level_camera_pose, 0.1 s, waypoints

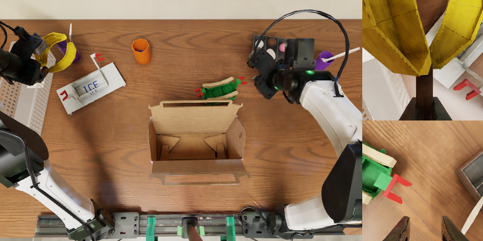R 249 666 375, -21 83 52, 70 -24 67, 28. L -412 620 348, 6 97 24, 95 2 -32, 12. Camera 788, 1 94 33, 100 -1 0
R562666344479583552570476567028 L397655337506597524595502468012

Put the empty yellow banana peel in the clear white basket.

R567669343484580558584480550029 L380653338495596528599509485000
